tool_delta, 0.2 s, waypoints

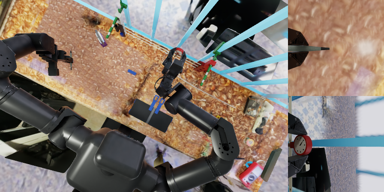R 193 768 226, 40 43 81, 90 1 -44, 44. L -509 980 224, 0 100 0, -100 0 -1, 11. Camera 996, 0 100 -2, 100 0 0

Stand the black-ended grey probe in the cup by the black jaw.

R498501500500500500456 L500500500500500500489
